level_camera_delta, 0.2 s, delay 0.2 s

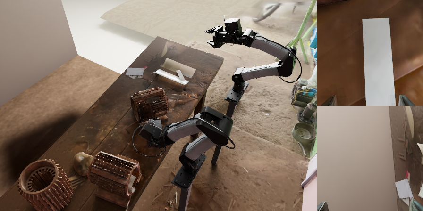R 279 804 1251, -65 36 67, 27 93 -24, 60. L -28 1065 725, -16 77 62, 98 3 22, 46. Camera 1093, -1 75 67, 100 1 0

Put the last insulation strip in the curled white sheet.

R500500500500500500501 L509516494496496494497
